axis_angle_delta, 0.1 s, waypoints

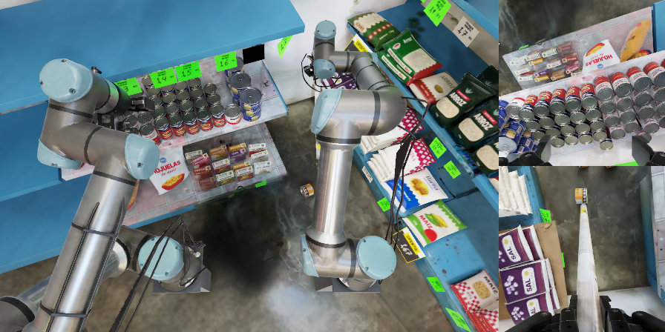R 834 -258 568, 22 -11 -97, -14 98 -14, 28. L 367 375 932, 47 1 -88, -3 100 0, 88. Camera -148 40 1589, 45 1 -89, 0 -100 -2

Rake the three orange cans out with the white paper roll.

right position: 0.5 0.1 7.9; rotation: 0.24 -0.88 0.42 0.3; gripper: 0.0
